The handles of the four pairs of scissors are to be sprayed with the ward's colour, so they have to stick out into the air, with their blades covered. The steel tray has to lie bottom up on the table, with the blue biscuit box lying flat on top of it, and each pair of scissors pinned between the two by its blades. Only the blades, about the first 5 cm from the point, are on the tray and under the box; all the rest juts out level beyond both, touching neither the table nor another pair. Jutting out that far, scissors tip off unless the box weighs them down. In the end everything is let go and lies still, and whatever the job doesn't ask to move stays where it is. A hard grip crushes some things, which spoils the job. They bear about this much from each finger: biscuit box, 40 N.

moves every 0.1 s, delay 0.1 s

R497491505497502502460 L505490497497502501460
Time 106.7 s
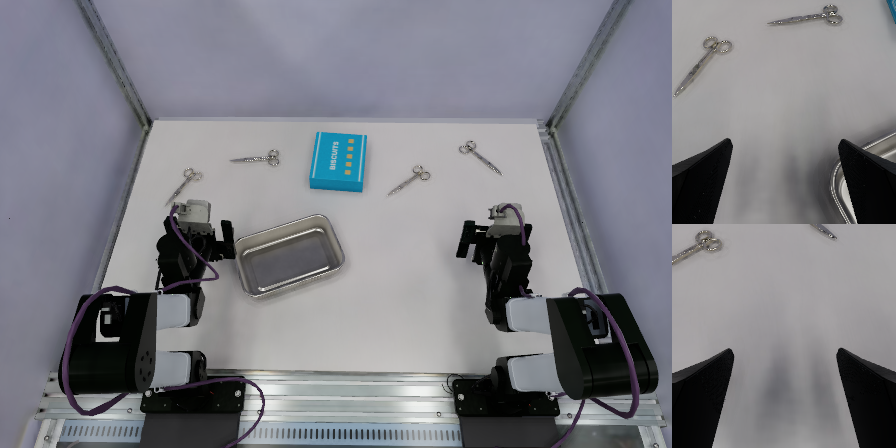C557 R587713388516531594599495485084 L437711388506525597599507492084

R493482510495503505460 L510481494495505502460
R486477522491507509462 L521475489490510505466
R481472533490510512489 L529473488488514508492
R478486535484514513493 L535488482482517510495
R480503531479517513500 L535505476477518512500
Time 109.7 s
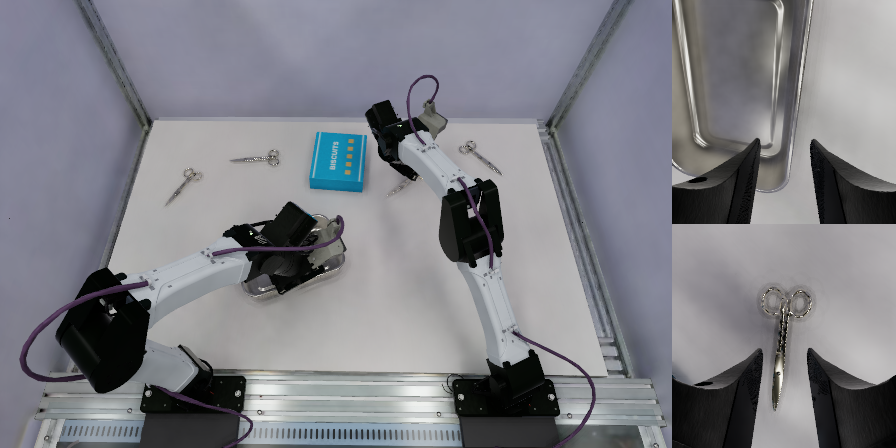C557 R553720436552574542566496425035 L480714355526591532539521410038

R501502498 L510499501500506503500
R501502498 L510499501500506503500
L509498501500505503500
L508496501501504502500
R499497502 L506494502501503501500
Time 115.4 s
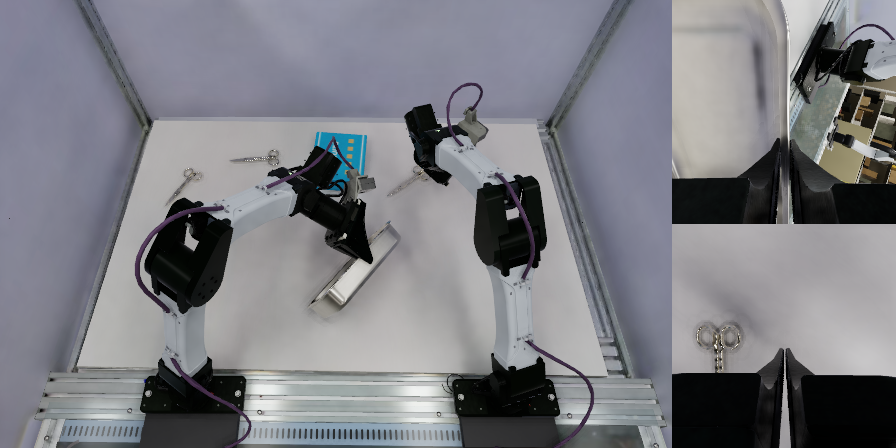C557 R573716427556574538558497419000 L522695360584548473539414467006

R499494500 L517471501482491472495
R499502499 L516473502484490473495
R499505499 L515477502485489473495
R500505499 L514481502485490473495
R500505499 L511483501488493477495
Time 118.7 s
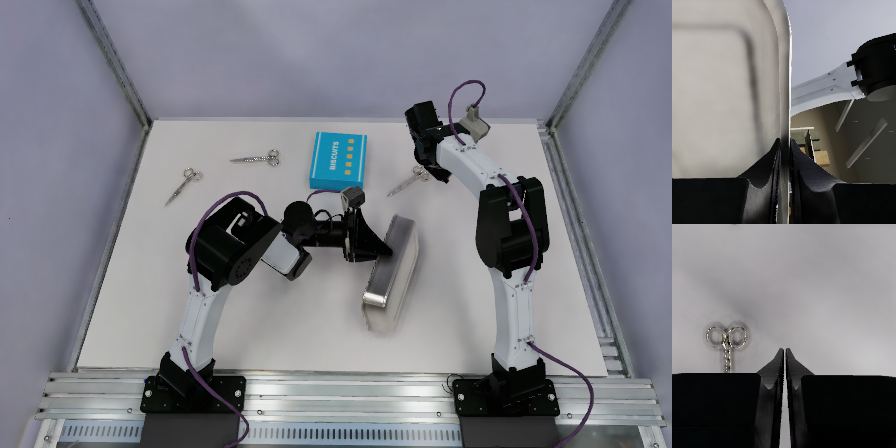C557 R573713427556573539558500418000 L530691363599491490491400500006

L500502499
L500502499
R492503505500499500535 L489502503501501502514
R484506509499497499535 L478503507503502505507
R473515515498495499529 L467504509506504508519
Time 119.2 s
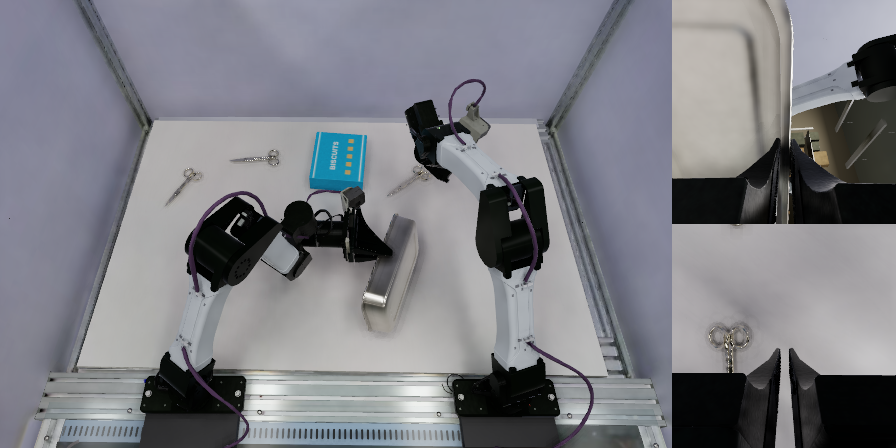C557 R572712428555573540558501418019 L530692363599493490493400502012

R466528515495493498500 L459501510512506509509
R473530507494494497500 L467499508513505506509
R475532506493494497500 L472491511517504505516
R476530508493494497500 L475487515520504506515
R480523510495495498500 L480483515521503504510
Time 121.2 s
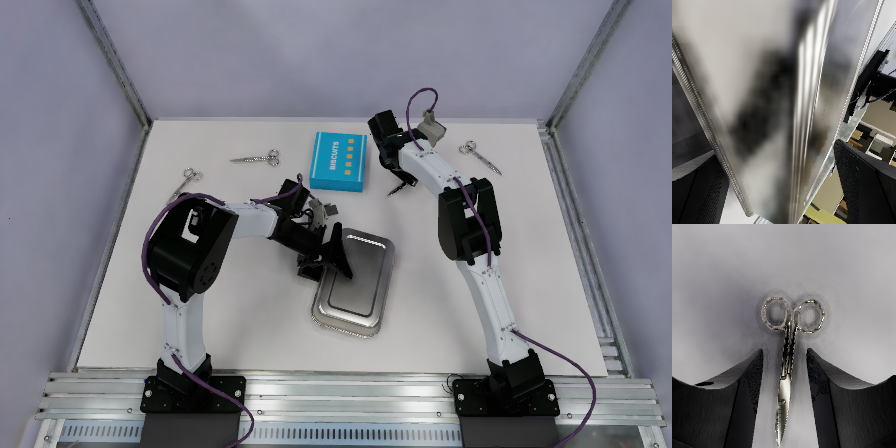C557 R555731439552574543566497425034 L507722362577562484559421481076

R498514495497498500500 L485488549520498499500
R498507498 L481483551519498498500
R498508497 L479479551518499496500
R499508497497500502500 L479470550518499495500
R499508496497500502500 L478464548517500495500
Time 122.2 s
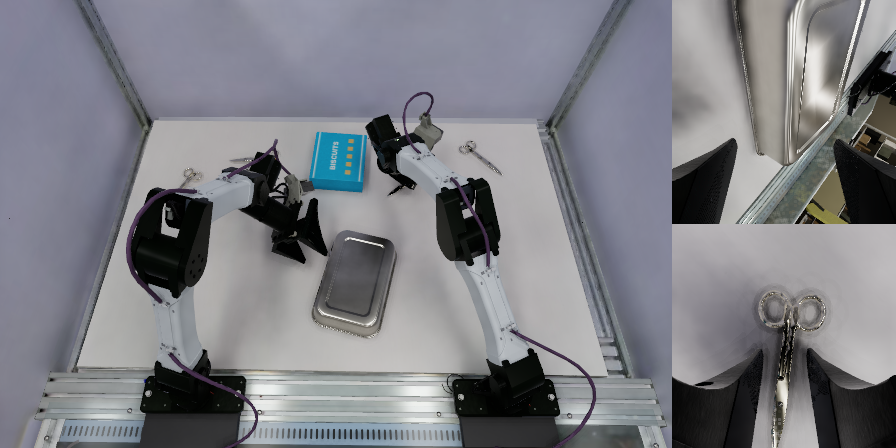C557 R554732439553573544567495426034 L493712372574566486563425480076

R499506496 L490448554526501492500
R499506496 L484454564531502492500
R500506496 L480461568533502493500
R500506496 L479472569534503494500
R500506496 L479482569533504495500
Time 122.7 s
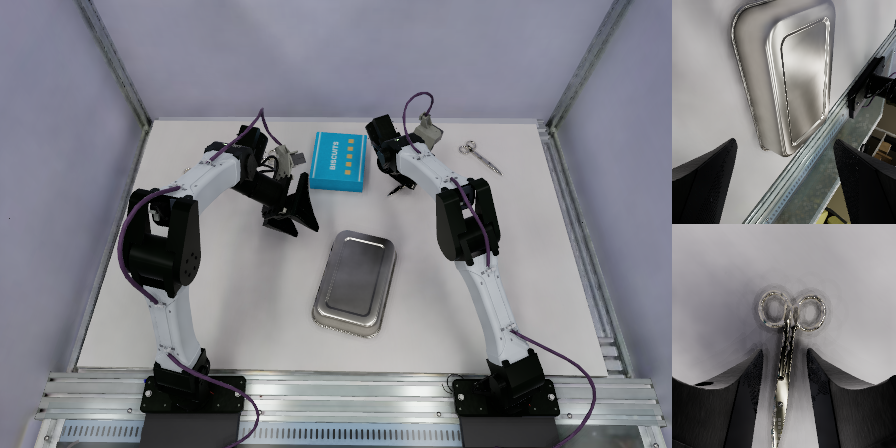C557 R554732439553573544567495426034 L488701382575566495561428468076

R499506496 L478489570532504497500
R499506496 L483489561529504497500
R500507496 L482488563530503497488
R500506496 L480487565532503498488
R500506496 L477489572534503499491
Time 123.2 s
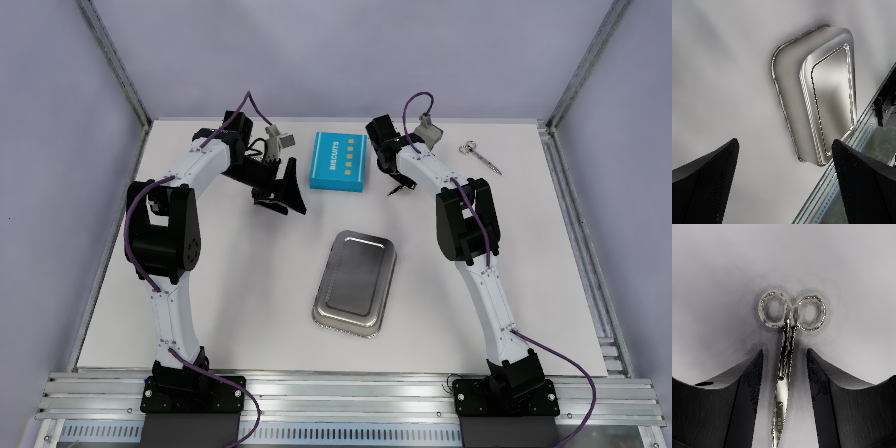C557 R554732439553573544567495426034 L482702395575566503559434453069

R499506496 L479488566531502499500
R500506496 L478489568533502500487
R500506496 L477490570534503501487
R500506496 L474491577537503502491
R499506496 L477489568533502501500
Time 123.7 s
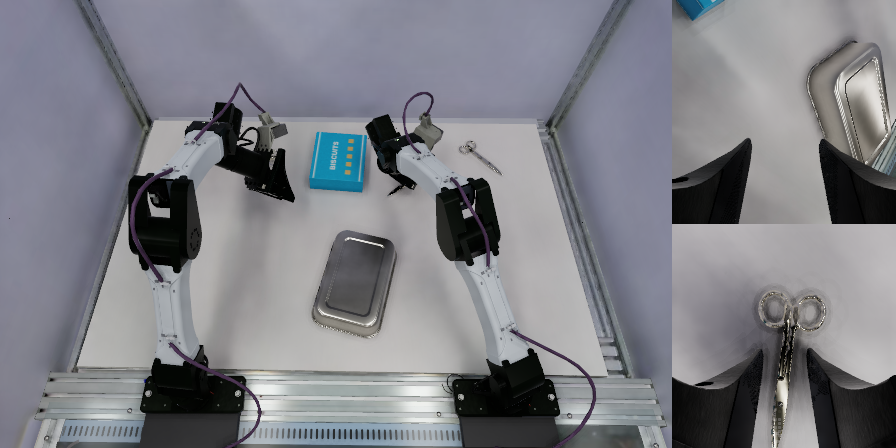C557 R554732439553573544567495426034 L476706406575565510557443441052

R499506496 L480487559529501501500
R500506496 L479487560530500503495
R500506496 L476488570533501504495
R500506496 L471492577536500506500
R500506496 L472490569532499505500
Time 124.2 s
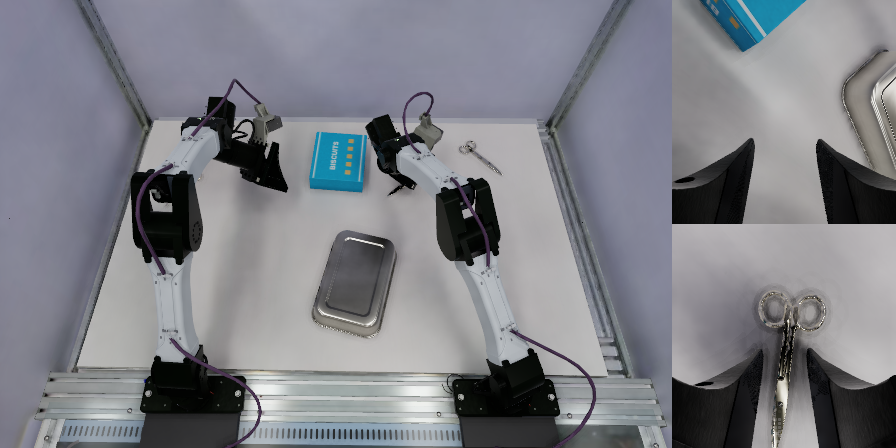C557 R554732439553573544567495426034 L471710416575564517556453432048

R500506496 L475488559529499505500
R500506496 L474486562530499505500
R499506496 L472488571533500507500
R499506496 L474487566531499506500
R500506496 L470490567531499507500
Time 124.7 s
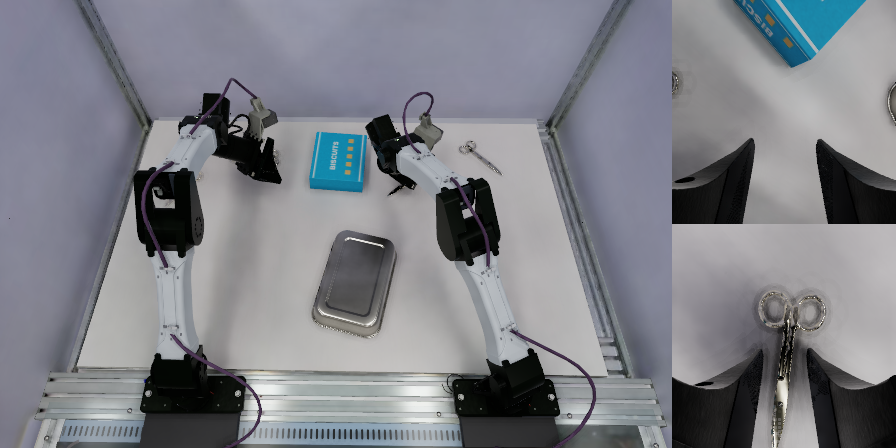C557 R554732439553573544567495426034 L466715426572565524556465425048

R500506496 L472487560529499506500
R500506496 L472487563530499506500
R499506496 L473489561529499506500
R500506496 L473489559528498506500
R500506496 L474487556527498506500
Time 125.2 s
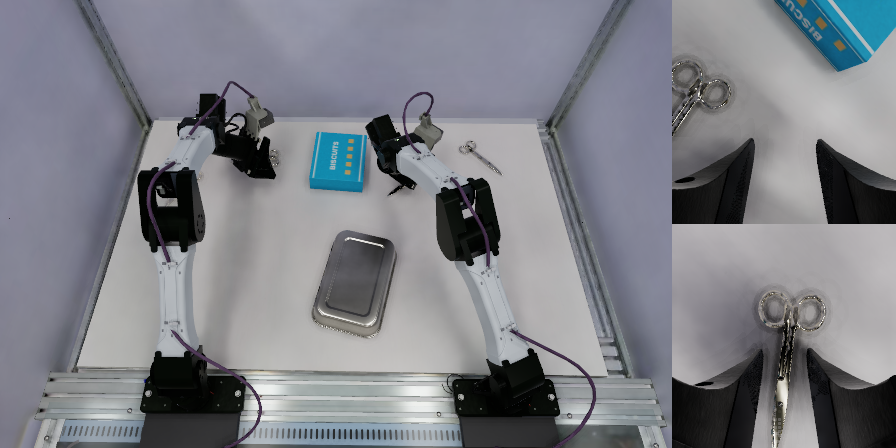C557 R554732439553573544567495426034 L462722434570565529556475421048

R500506496 L476484553526498505500
R499506496 L477480552526498505500
R499506496 L478478551525498504500
R500506496 L478478549525498504500
R500506496 L478479548524498504500
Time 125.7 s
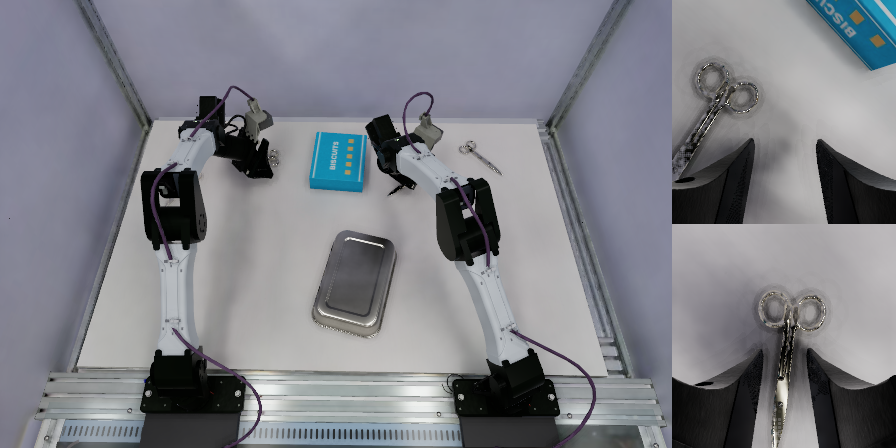C557 R554732439553573544567495426034 L459726439568566532556481420048

R500506496 L478479547524497504500
R500506496 L479478546523497504500
R499506496 L480476544522497503500
R500506496 L481474542522497503500
R499506496 L482473541521497503500
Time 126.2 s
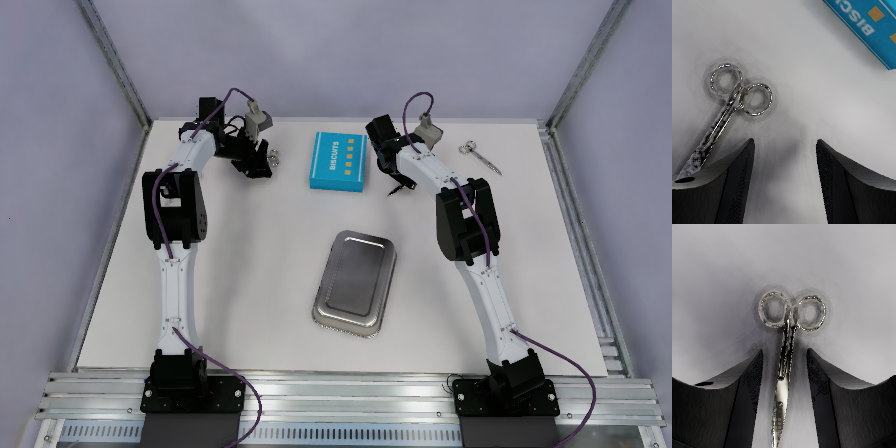C557 R554732439553573544567495426034 L458728441567566534556484419048

R500506496 L482472541521497503500
R500506496 L482472539521498503500
R500506496 L484474537519498502500
R500506496 L488480529516498501500
R499506496 L495487521512499501500
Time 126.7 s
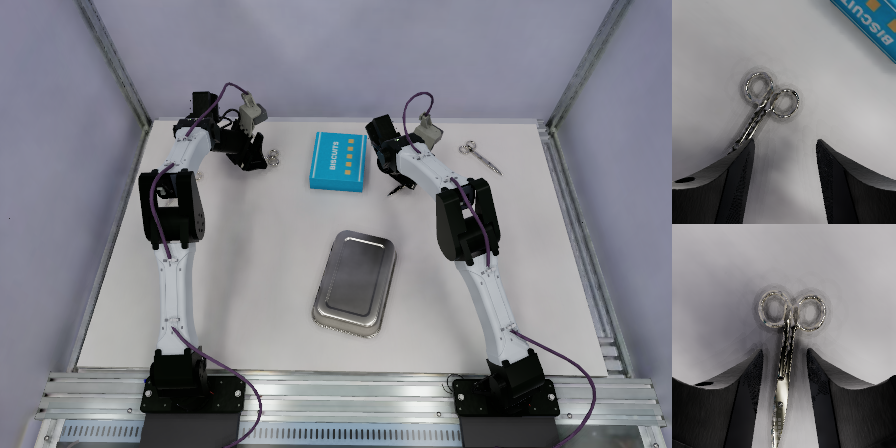C557 R554732439553573544567495426034 L454724447565563542558493419048

R500506496 L501493514508500501500
R500506496 L503496508505501500500
R500506496 L502498504
R499506496 L502499502
R499506496
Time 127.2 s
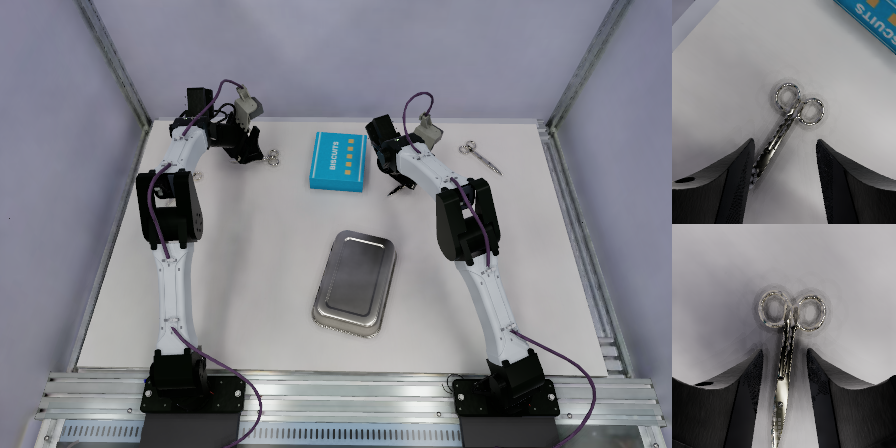C557 R554732439553573544567495426034 L452722451564560548559501419048

R500506496 L502501499
R500506496 L502501498
R500506496 L502501498
R500506496 L502501499
R500506496 L502501499
R500506496 L502501499
R500506496 L501499499
R499506496 L501497499
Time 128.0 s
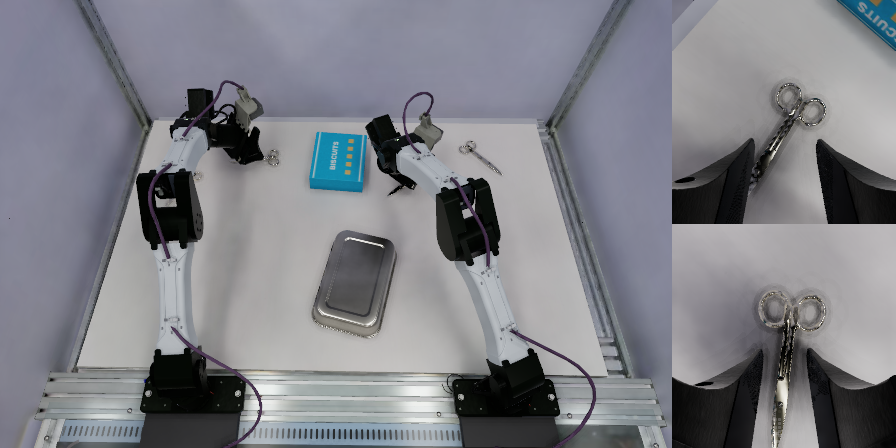C557 R554732439553573544567495426034 L452723452564560548559501419048

R499506496 L501497499
R499506496 L501497499
R500507496497500501465 L501508502
R500506496497500501465 L501518506501501500500
R500505497498500501478 L501525505
R500505497498500501489 L501528503
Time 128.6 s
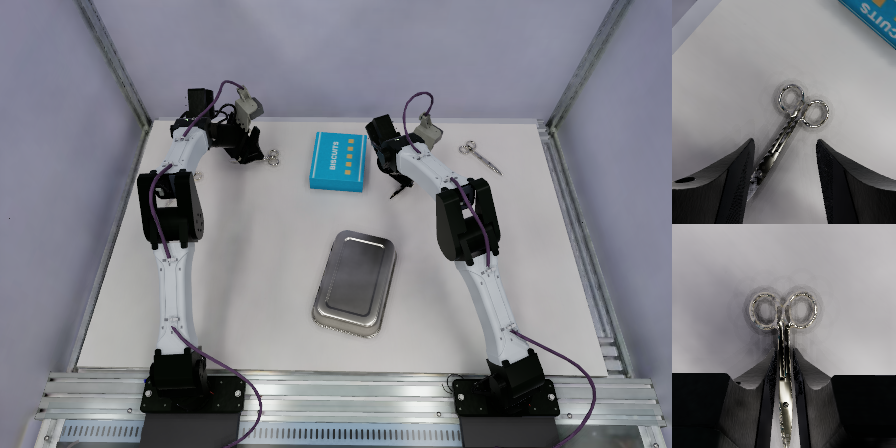C557 R554732439553573543568495426012 L452725452564560548559501419048

R500505496498500501488 L501523502
R500505496498500501488 L501517502
R499498498499500502490 L500516499501501500500
R499491499500500502490 L500520496498501501500
R498483501502500503490 L500519495
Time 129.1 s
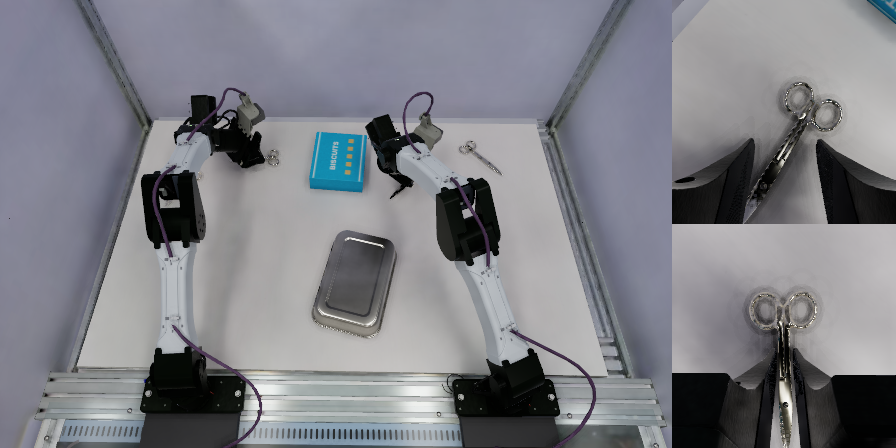C557 R554732439553573543568495426012 L452730454564559549559503419048

R497474502504500504490 L500517495
R496465504506500505490 L501512495
R496455506508500505490 L500509496
R492443500507496505490 L500509496
R490431494506493504490 L500509496
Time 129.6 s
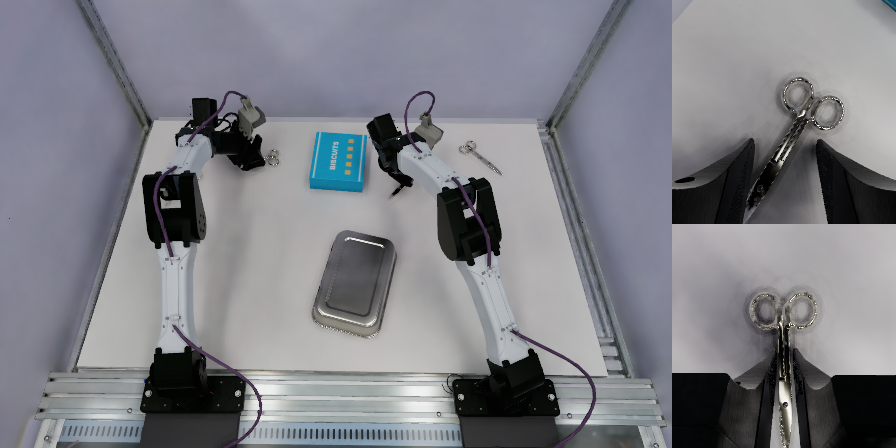C557 R553732438549575543569496427012 L452732454564560548558502419048

R491428494506493503490 L500509496
R485423490506487502490 L500509496
R480426484506482502490 L500509496
R483438486505484500490 L500508496
R479439487507481501490 L500508496
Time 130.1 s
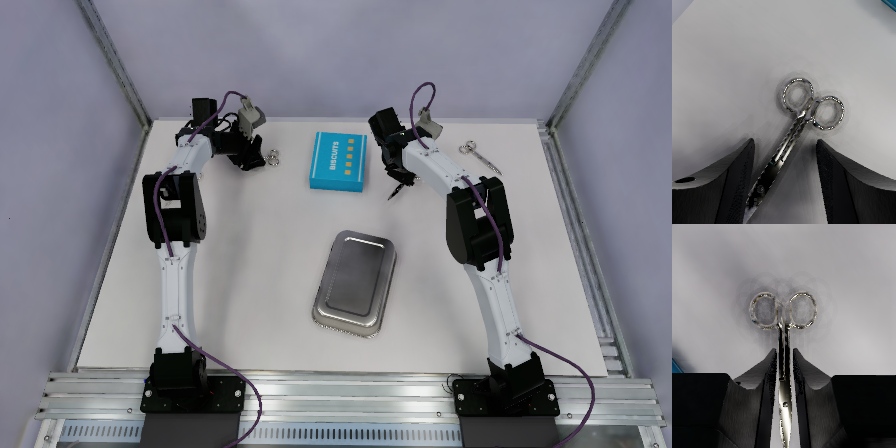C557 R549724430540581543578495437012 L452732454565560548558503418048

R477441489508479502490 L500508496
R476445481507475502490 L499508496
R472442481508473503490 L499508496497499501500
R469440484511472505490 L498508496497499501500
R468442485511472505490 L498508496497499501500
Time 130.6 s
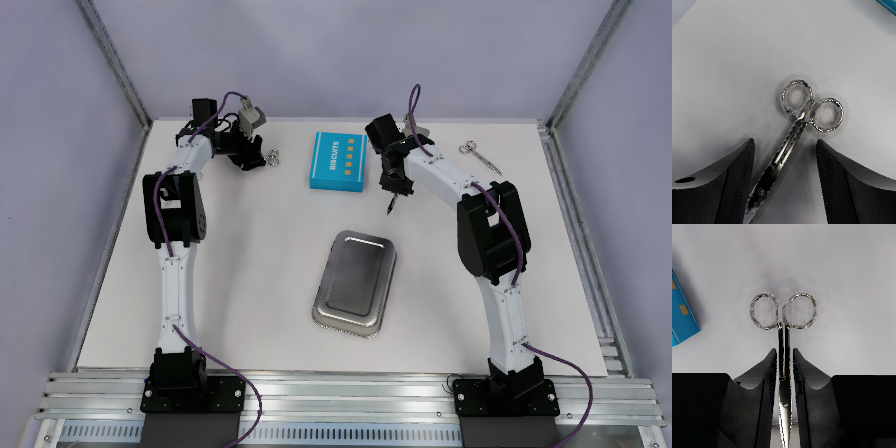C557 R541719418525586544592494461012 L453732454565559548557503418048

R469447484512472505490 L499508496497499501500
R469450484512471505490 L499508496497499501500
R469453483512471505490 L498508496497499501500
R469453484513471505490 L498508496497498501500
R468453485514471506490 L498508496497498501500
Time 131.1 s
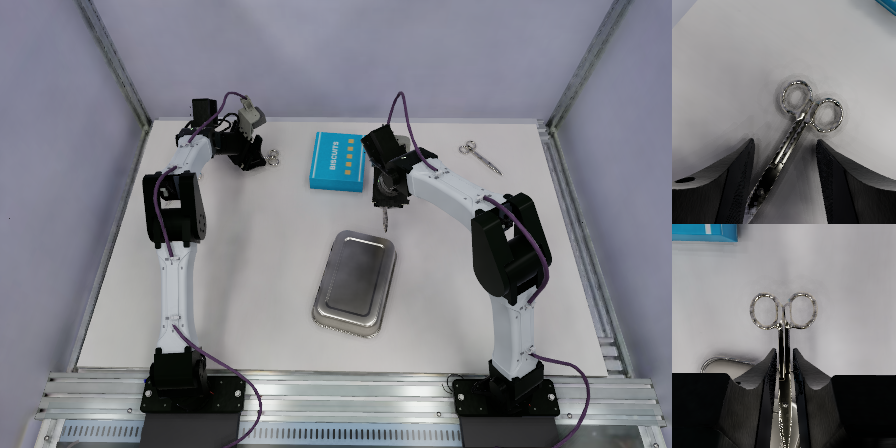C557 R531715405504589545600498494012 L453732454566558548557503418048

R468454484515471506490 L498508495497498501500
R468455483516471506490 L498508495496498502500
R468457483516471507490 L497508495496498502500
R468458484517471508490 L497508495496498502500
R468459485517472508490 L497508495496498502500
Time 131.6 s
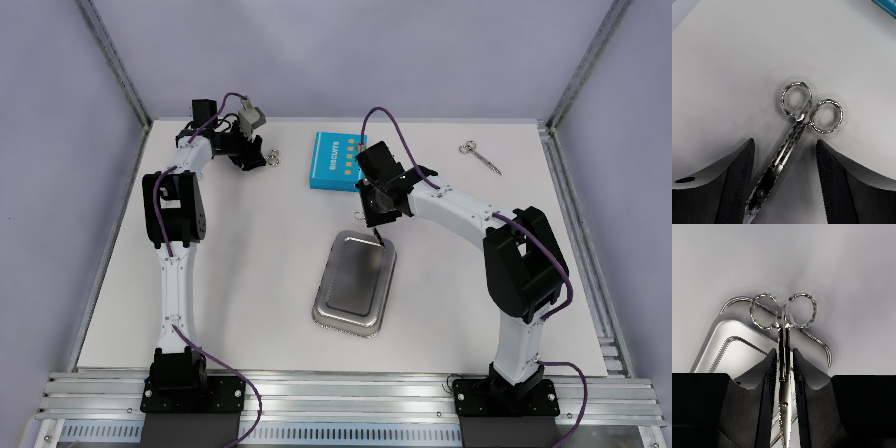C557 R522713393485589543596503528012 L453732454566558548557503418048

R468460485518472509490 L497508495496498502500
R467460484518472509490 L498507495496498501500
R466461483519471510490 L498508495496498501500
R466462483519471511490 L498508495496498501500
R466464483520472512490 L498507495496498501500
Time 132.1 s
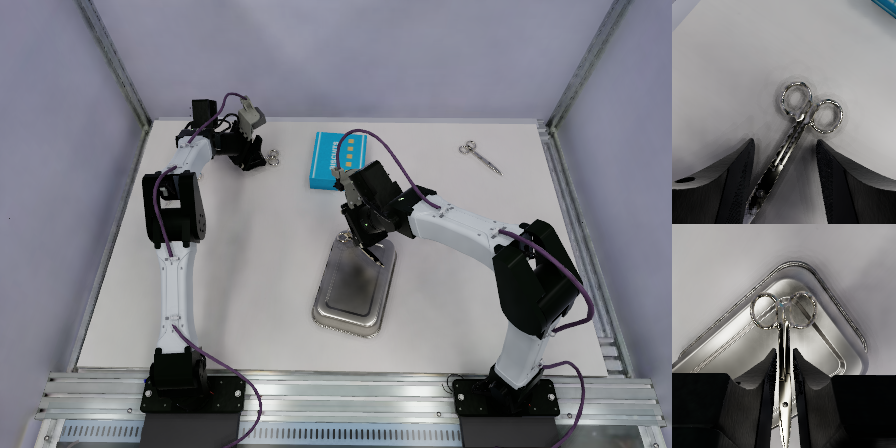C557 R513713380467587537581506559012 L453732454566557548557504418048

R466465483520472512490 L498508495496498501500
R466467484520473512490 L498507495496498501500
R467469485520473512490 L498508495496498501500
R469472487520475512490 L498508495496499501500
R472474490520478512490 L498507495496499501500
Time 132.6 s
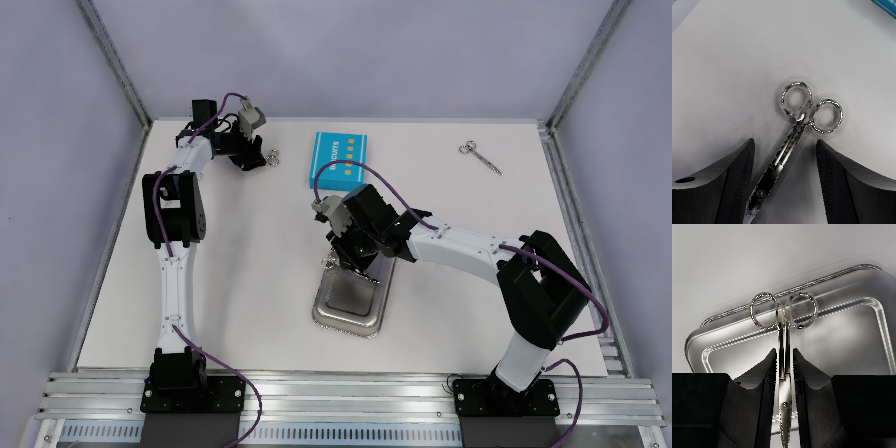C557 R505716367451583527557506582012 L453732454566557548557504418048

R474473495519481512490 L498508495496498501500
R476473501518486512490 L498508495496498501500
R478471507518490512490 L498508495496498501500
R480472509517493511490 L498508495495498501500
R481472510515494511490 L498508495495498501500
